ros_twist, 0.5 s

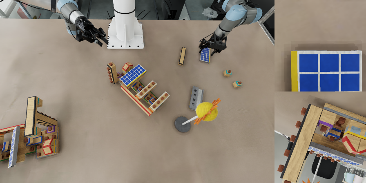R 248 -119 176, 67 70 -22, -73 60 -32, 43. L 185 580 10, 0 0 -100, -34 -94 0, 84. Camera 800 5 697, -43 7 -90, 6 100 5

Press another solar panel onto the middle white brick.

right_twist: {linear: {x: 0.000, y: 0.000, z: 0.000}, angular: {x: 0.00, y: 0.00, z: 0.00}}
right_gripper: {position: 0.043}
left_twist: {linear: {x: 0.001, y: 0.001, z: 0.002}, angular: {x: 0.00, y: 0.00, z: 0.00}}
left_gripper: {position: 0.044}
